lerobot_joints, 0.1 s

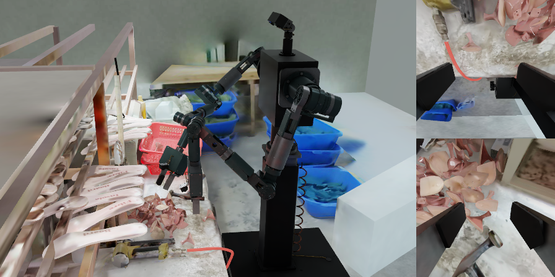R joints -39 107 28 -53 22 64 37, 537 126 79, 47 30 -83, 45 -89 -7, 59. L joints -108 -88 103 -115 -8 133 -17, 421 416 134, -1 1 -100, -1 -100 -1, 80. Camera 516 1775 882, -10 -93 -34, -99 10 0
{"right_j1.pos": -38.6, "right_j2.pos": 106.8, "right_j3.pos": 27.7, "right_j4.pos": -53.4, "right_j5.pos": 21.7, "right_j6.pos": 64.0, "right_j7.pos": 36.8, "right_grip.pos": 74, "left_j1.pos": -108.1, "left_j2.pos": -88.0, "left_j3.pos": 103.4, "left_j4.pos": -115.3, "left_j5.pos": -7.8, "left_j6.pos": 132.7, "left_j7.pos": -16.7, "left_grip.pos": 100}

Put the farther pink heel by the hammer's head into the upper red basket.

{"right_j1.pos": -38.7, "right_j2.pos": 106.8, "right_j3.pos": 27.7, "right_j4.pos": -53.4, "right_j5.pos": 21.7, "right_j6.pos": 63.9, "right_j7.pos": 36.9, "right_grip.pos": 74, "left_j1.pos": -108.1, "left_j2.pos": -88.0, "left_j3.pos": 103.4, "left_j4.pos": -115.3, "left_j5.pos": -7.8, "left_j6.pos": 132.7, "left_j7.pos": -16.7, "left_grip.pos": 100}
